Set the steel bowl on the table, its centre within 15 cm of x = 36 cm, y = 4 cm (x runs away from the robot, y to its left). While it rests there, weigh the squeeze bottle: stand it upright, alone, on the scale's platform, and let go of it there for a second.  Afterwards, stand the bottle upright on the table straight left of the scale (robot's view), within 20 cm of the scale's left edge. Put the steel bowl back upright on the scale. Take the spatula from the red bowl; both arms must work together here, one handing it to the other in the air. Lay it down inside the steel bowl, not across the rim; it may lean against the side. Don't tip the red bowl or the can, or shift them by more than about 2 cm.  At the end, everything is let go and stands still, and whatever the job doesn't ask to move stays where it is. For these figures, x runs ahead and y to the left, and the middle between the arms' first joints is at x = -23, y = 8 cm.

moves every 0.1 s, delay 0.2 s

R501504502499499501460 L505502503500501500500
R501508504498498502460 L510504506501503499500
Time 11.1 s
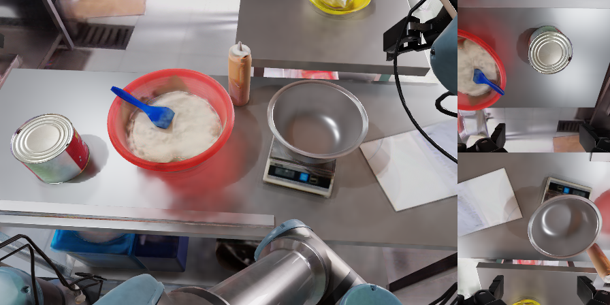C559 R575593356503588548400502503088 L393592364500588548400498504087

R502512506497497503460 L515506508501504499500
R502514508496497504490 L518508510501505499500
R502512507496497503471 L515507509501505499500
R502511506497498503485 L516507509501505499500
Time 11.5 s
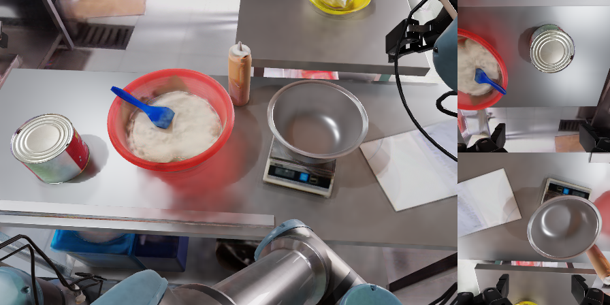C559 R575595357501588547400500502070 L395593365502587549400499506087

R502509506497498502500 L517507510501505499500
R502510505497498502500 L519508510502505499500
R502510506497498502500 L520509511502506499500
R502510506497497503500 L521509511502506499500
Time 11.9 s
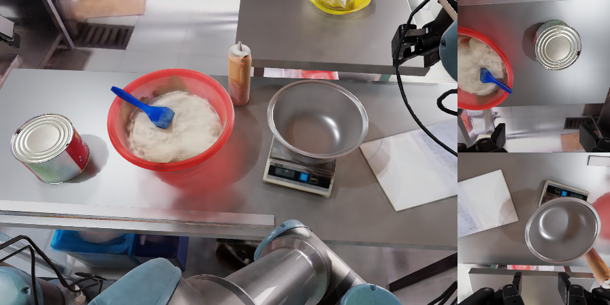C559 R576598358498590544400498500048 L399595367504587549400499510087

R502510506497497503500 L521509512502506499500
R502510506497497503500 L521509512502506499500
R501509505497498503500 L519508511501506499500
R501509505497498502500 L519508511501506499500
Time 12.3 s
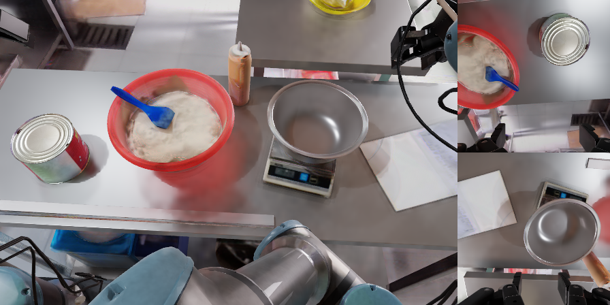C559 R577600360495591542400495499048 L404597370507586550401500514087

R501509505497498502500 L519509511501506499500
R502509505497498502500 L520509511501506499500
R502509505497497502500 L521509511502506499500
R502510505497497503500 L521509511502506499500
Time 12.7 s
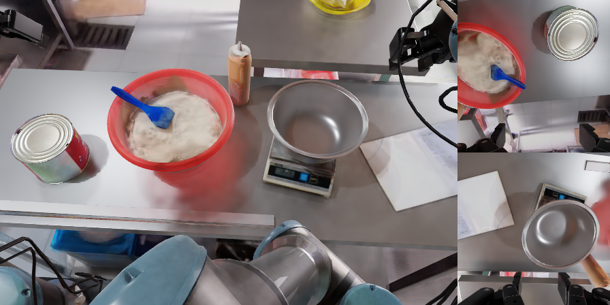C559 R577603361493591540400493497048 L408599373511585551402501519087

R502510506497497503500 L521509512502506499500
R502510506497498503500 L521509512502506499500
R502509506498498502500 L521509512501506499500
R502509506498498502500 L521509511501506499500
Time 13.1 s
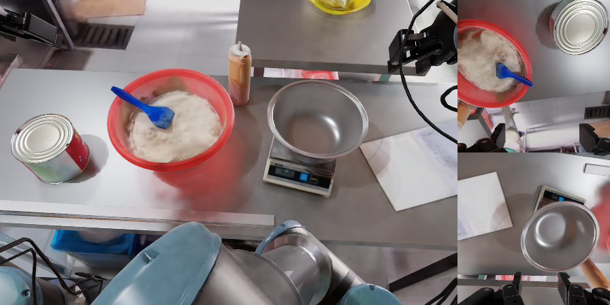C559 R577605362490592537401491495048 L413601375514584552403501524087

R501509506498498502500 L521509511501506499500
R502509506497497502500 L521509511502506499500
R502509506497497503500 L521509511502506499500
R502509506497497503500 L521509512502506499500
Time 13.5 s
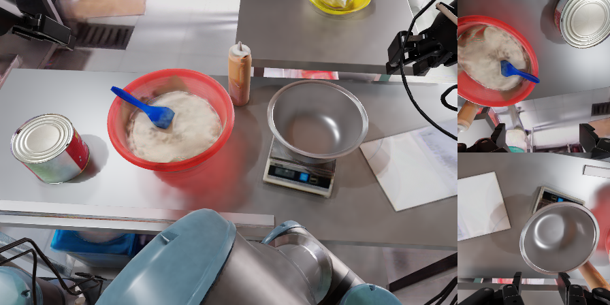C559 R578608363487593535401489494048 L418603378517584552404502529087

R502510505497498503500 L521509512502506499500
R501510506497498503500 L521509512501506499500
R501510506497498502500 L521509511501506499500
R501509506497498502500 L521509511501506499500
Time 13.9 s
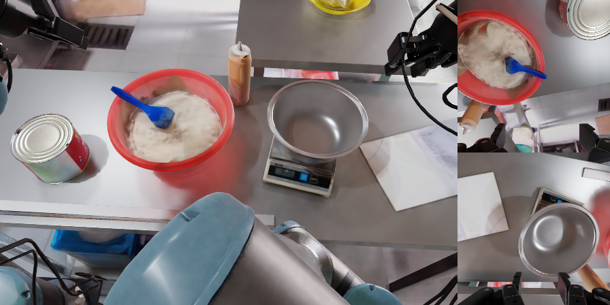C559 R578610365484593532401486492048 L423605381520583552406502533087

R502509505497497502500 L521509511502506498500
R502509505497497502500 L521509511502507498500
R502510505497497503500 L521510511502507498500
R502510505497498503500 L521510512502507499500
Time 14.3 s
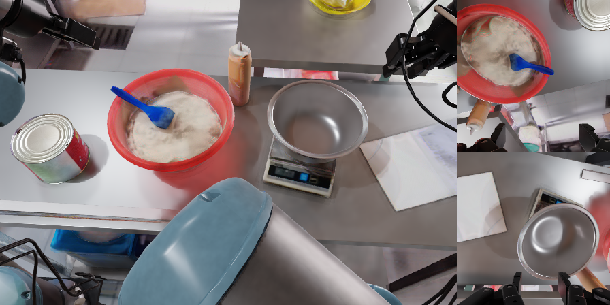C559 R579612366482594530402484491048 L428607383524582552408503538087

R502510506497498503500 L521510512502506499500
R502510506497498503500 L521509512501506499500
R502509506498498502500 L521509511501506499500
R501509506498498502500 L521509511501506499500
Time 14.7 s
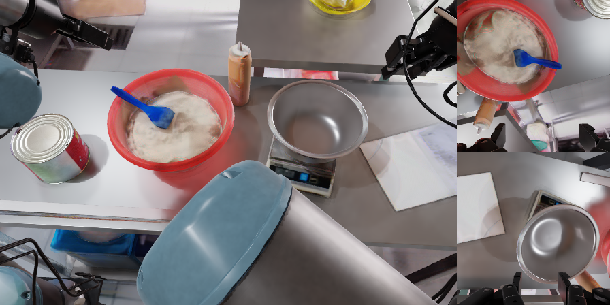C559 R579615367479594527402481489048 L433609387528581552410503544087

R501509506498497502500 L521509511502506499500
R501509506497497502500 L521509511502506499500
R502509506497497503500 L521509511502506499500
R502510506497497503500 L521509511502506499500
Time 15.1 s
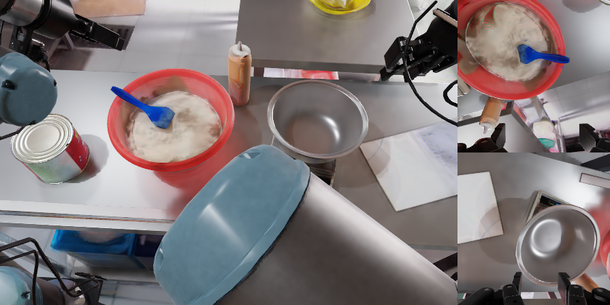C559 R580617368477594525403479488048 L438611389531580552412503548087

R502510505497498503500 L521509511502506499500
R502510505497498503500 L521509511501506499500
R502510505497498502500 L521509511501506499500
R502509506497498502500 L521509511501506499500
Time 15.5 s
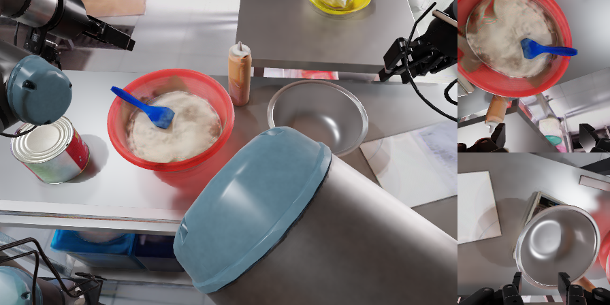C559 R580620370474594522404477486048 L443613392534579551415503552087

R502509506497498502500 L521508512502506499500
R502510506497497502500 L521508512502506498500
R502510506497497503500 L521508512502507498500
R502510505497497503500 L522508512502507498500
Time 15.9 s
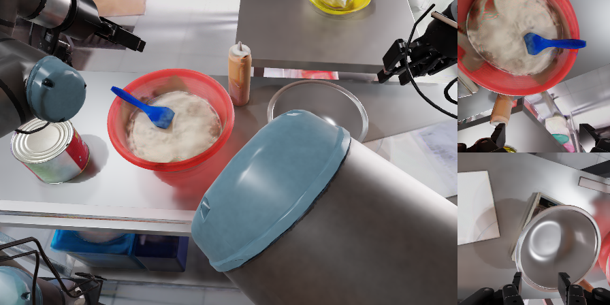C559 R581622371472594519404474486048 L447616394537578550417503556087

R502510505497497503500 L522508512502507499500
R502510505497498503500 L521508512502506499500
R502509506497498502500 L521508511502506499500
R502509506497498502500 L521508511502506499500
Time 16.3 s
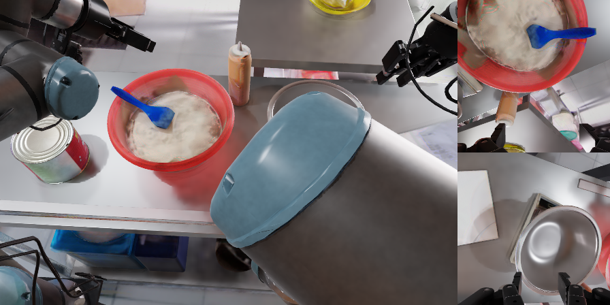C559 R581624372469594516405472484048 L452618397541577549420504561087

R502509506497498502500 L521508511502506499500
R502510506497498502500 L521507511502506499500
R502510505497497503500 L521508512502506499500
R502510505498497503500 L522508512502506499500
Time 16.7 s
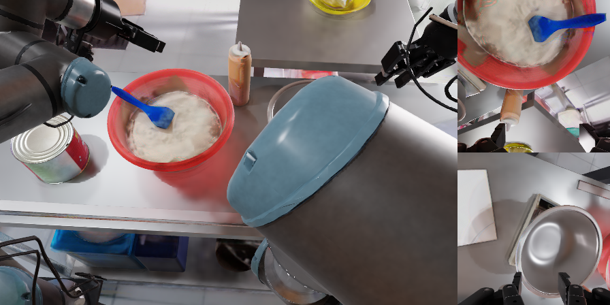C559 R582627374467594513406469484048 L457620400544576548424503564087

R502510505498497503500 L522508512501506499500
R502510506497498503500 L522508512501506498500
R501509506497498502500 L521508511501506498500
R501509506497498502500 L521508511502506498500
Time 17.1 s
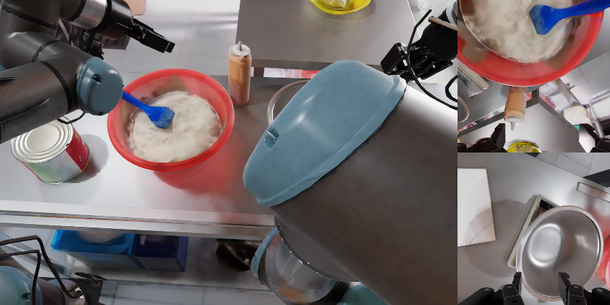C559 R582629375465593510407467482048 L462622402547575547427503568087

R502509506497498502500 L521508511502506499500
R502510506497497502500 L521508512502506499500
R502510506497497503500 L521508512502506499500
R502510505497497503500 L521508512502506499500
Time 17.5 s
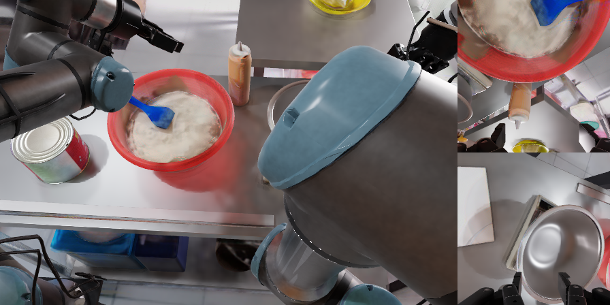C559 R582632376463593508408465482048 L467624405550573546430503572087

R502510505497498503500 L521509511502506499500
R502510505497498503500 L522509511502506499500
R502510505497498502500 L521509511502506499500
R502510506497498502500 L520510511502506499500
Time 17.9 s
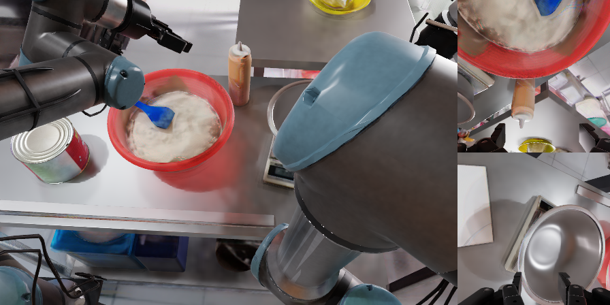C559 R583634377460592504410462481048 L472626408553572544434502575087

R502510506497497502500 L520511511501506499500
R502510506497497502500 L519512510501506499500
R502510506497497503500 L519513510501506499500
R502510506497497503500 L519514510502506499500
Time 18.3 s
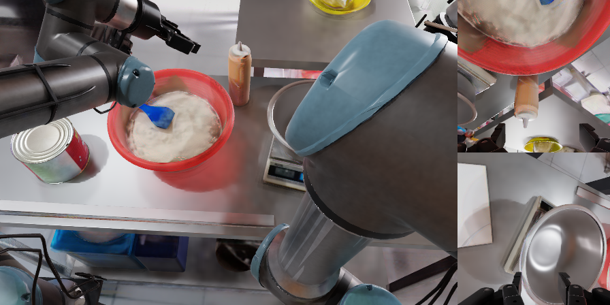C559 R583636379459591501411460480048 L477628410556571543438502578087

R502510505497498503500 L519514510502506498500
R502510505497498503500 L519514510502506498500
R502509505498498502500 L519513509502506499500
R502510506498498502500 L517515509501505499500
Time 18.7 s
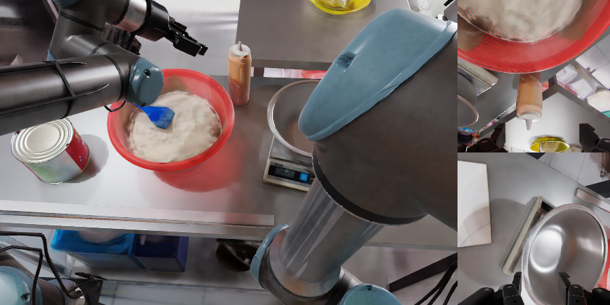C559 R584639380456590498412457479048 L481632413558570541442502581087

R502510506497497502500 L516516508501505499500
R502510506497497502500 L515517508501505499500
R502510505497497503500 L514517507501504499500
R502509505497498502500 L513516507501504499500
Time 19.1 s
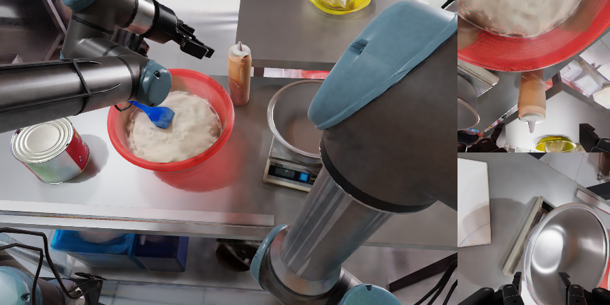C559 R584641381455589496413455479048 L485635415561569539445501584087

R502508505498498502500 L512514506501504499500
R502507504498498502500 L511513505501503499500
R502507504498498502500 L510512505501503499500
R501506504498498502500 L509511504
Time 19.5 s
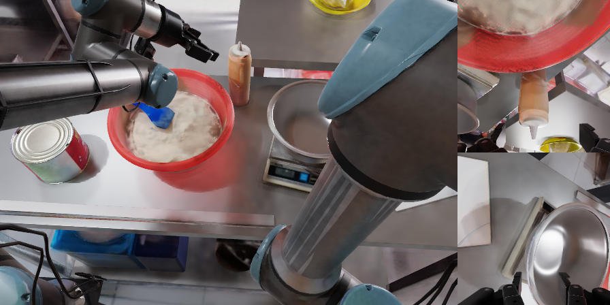C559 R585643383453588493415453478048 L488639416563569537448501585087

R501506503 L509510504501503500500
R501505503 L508509503
R501505503498499501500 L507508503
R501505503 L506507503
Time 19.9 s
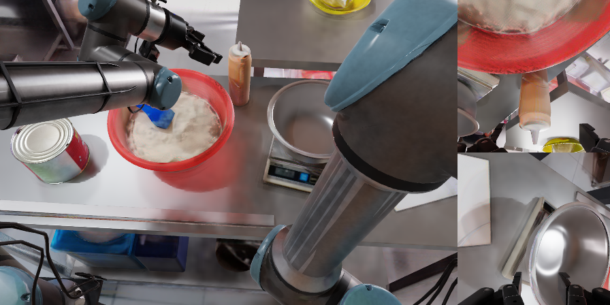C559 R585645383452587491416451478048 L490642417564568536450501586087

R501505503 L505506503501502499500
R501505503499499501500 L505506502
R501504503499499501500 L505505502
R501504502 L504505502
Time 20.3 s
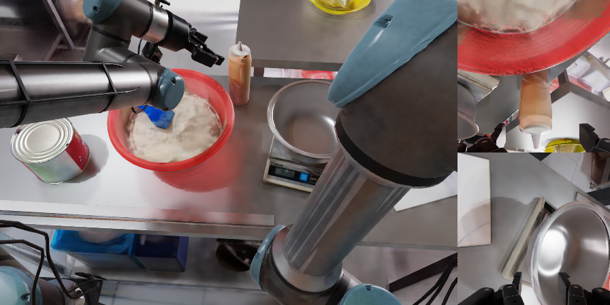C559 R585646384451587490416450478048 L491644418564568536451500587087

R501504502499499501500 L503505502
R501504502 L503504502
R501503502499499501500 L503504502
R501503502 L503503502500501500500
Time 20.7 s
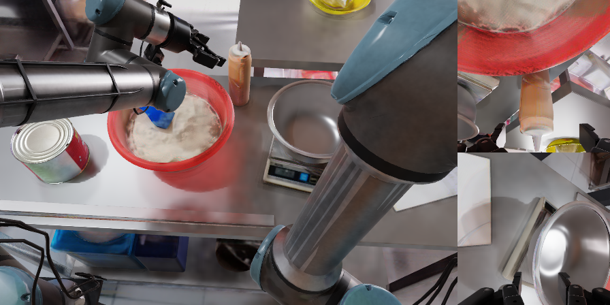C559 R586647385450586489417449478048 L492645418565567536452500588087

R501503502499499501500 L503503501
R501503502 L503503501
R500503502499499501500 L503504501
R500503502 L503504501
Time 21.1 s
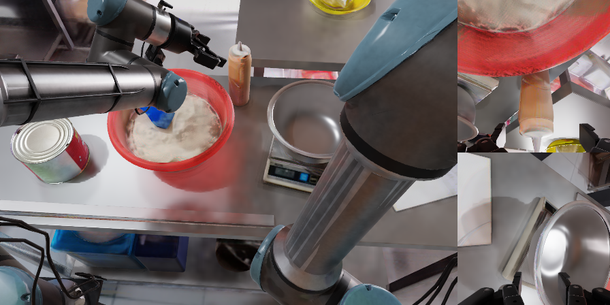C559 R586648385450586488417448478048 L493646419565567535452500588087

R500503502 L503504501501501500500
R501503502499499501500 L503503501
R501503501 L503503501
R501502501 L503503501
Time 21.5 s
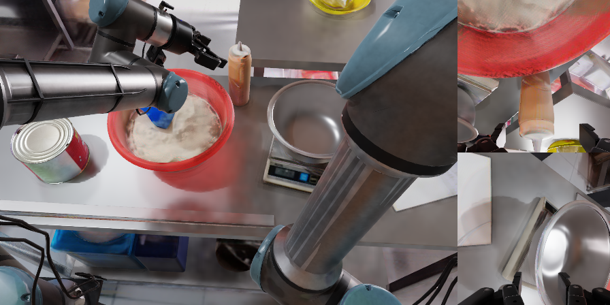C559 R586649385449585487418448478048 L493647419565567535453500588087

L502502501
L502501501
hold
hold
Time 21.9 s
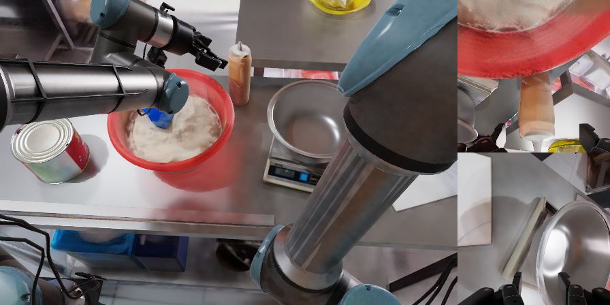C559 R586649386449585486418447478048 L493647419565567535453499588087

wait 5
R496505499 L504504501
R493510498 L507508503
R490515497 L511511505
R489517497 L513513506
R487518497 L514514507
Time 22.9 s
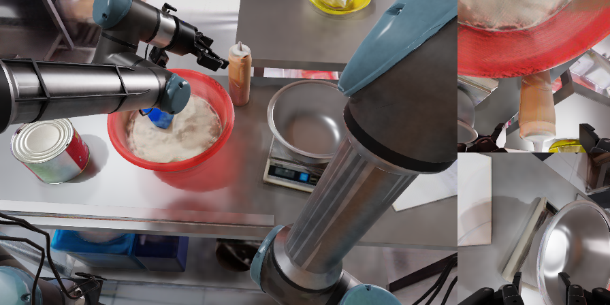C559 R585651385449585486418447477048 L495648419566567535453499588087

R487519497 L515514507
R487520497 L515515507
R487520497 L515515507
R487519497 L515515507
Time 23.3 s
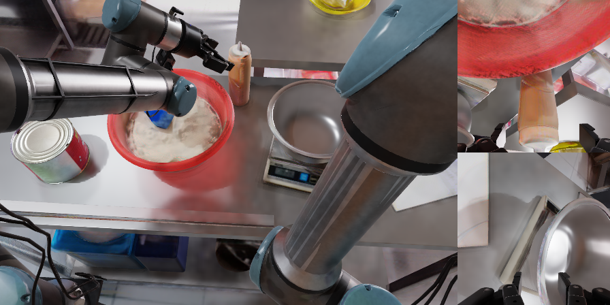C559 R583655385449585486418447477048 L498651421566567535453499588087

R487518497 L515516508
R488517497 L516516508
R489515497 L515515507
R491513497 L515515507
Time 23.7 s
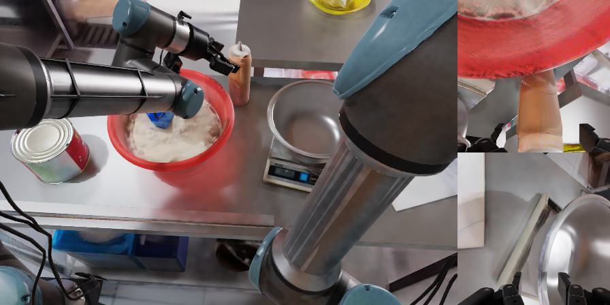C559 R580660384449585486418447477048 L502655423566567535453499588087

R492511498 L515515507
R493509498 L513513506
R495506499 L512512506
R497503499 L510511505
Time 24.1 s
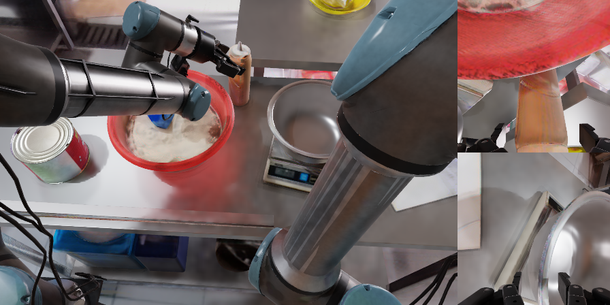C559 R578663383449585486418447477048 L506658424566567535453499588087

R498501500 L507508504
L505505503
R499500500500500500460 L503503502500500500460
R499500500500500500460 L501501501500500500460
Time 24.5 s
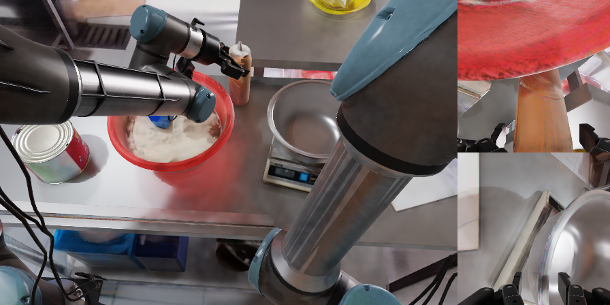C559 R577664383449585486418447477048 L508661425566567535453499588087

R500500500500500500460 L500501500500500500460
L500500500
R500500500500500500463 L500500500499500500460
R500499500500500500477 L500501500499500500460
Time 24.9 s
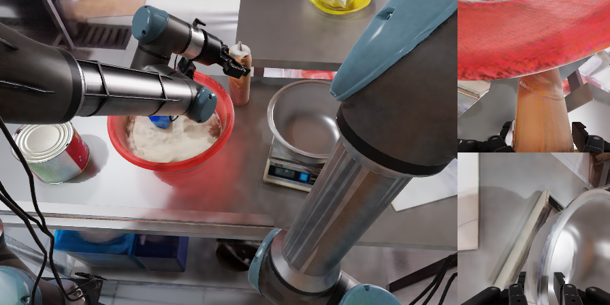C559 R576664383449585486418447477023 L509661426566567535453499589061

R500500500500500500486 L499501500499500500460
R500500500500500500486 L499501499499500500460
R500493500500500500486 L498492500500500500460
R500486501 L497482500
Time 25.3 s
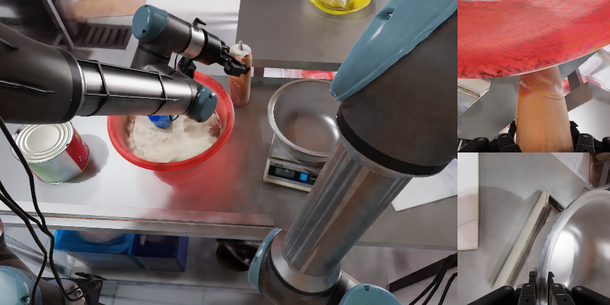C559 R576664383449585486418447477014 L509661426566567535454499589059

R500484502 L496476500
R500484504 L496470501
R499487504 L497468501
R499489505 L497469501
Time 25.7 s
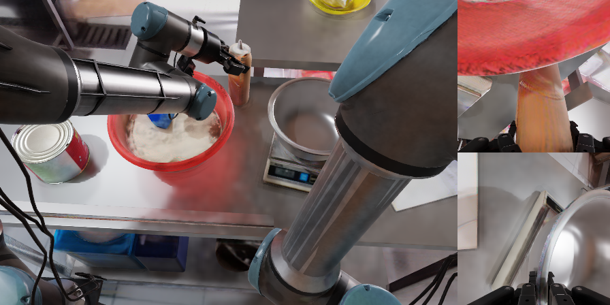C559 R576661383449585486418447477014 L508658425565567534454500589059

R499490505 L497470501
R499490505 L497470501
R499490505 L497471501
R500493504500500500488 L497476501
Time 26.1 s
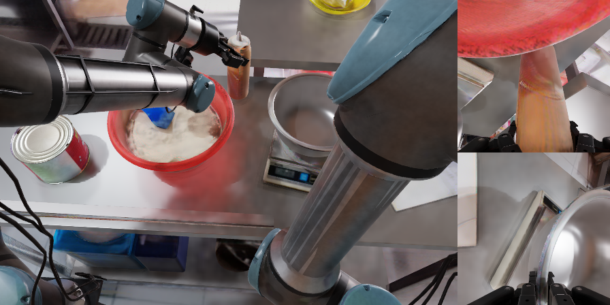C559 R576659384449585486418447477013 L508653425565567534454500589059

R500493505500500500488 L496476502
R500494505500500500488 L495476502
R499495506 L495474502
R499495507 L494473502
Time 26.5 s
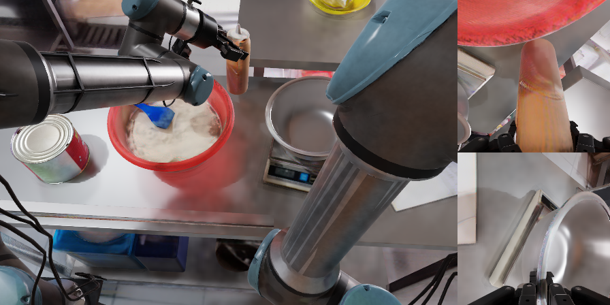C559 R576657385449585486418447477013 L507648426565567534454500589059

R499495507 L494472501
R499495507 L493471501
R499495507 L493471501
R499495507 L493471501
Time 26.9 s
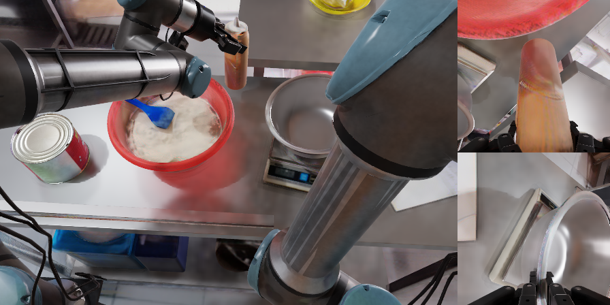C559 R576655387449585486418447477012 L506642426565567534454500589059

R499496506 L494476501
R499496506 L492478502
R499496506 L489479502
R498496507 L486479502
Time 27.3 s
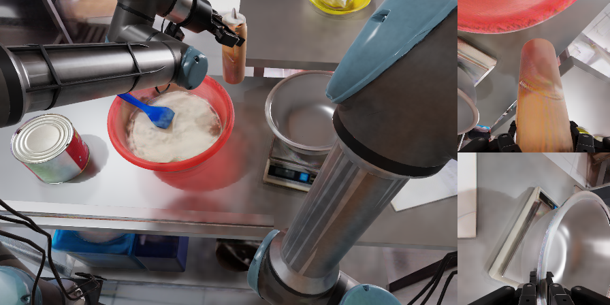C559 R576654388449585486418447477012 L504636426565567534454500589059

R498496507 L484479502
R498496507 L483478502
R499496507 L482478502
R499495507 L482478502
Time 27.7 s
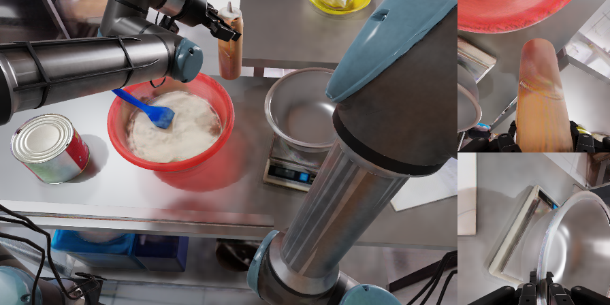C559 R575653390449585486418447477012 L501633426565567534454500589059

R499495507 L482478502
R499496506 L486482502
R499497506 L485483502
R499497506 L484485502
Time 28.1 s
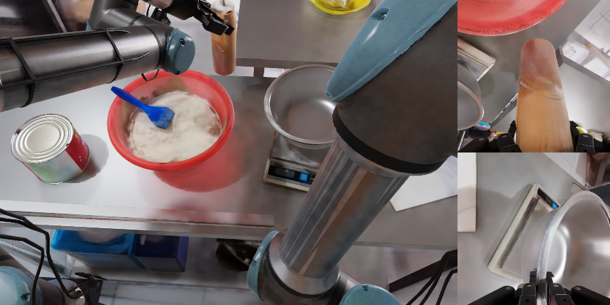C559 R575652391449585486418447477012 L497629427565567534454500589059

R499496507 L481485502
R499496507 L479485503
R499495507 L479485503
R499496507 L479485503
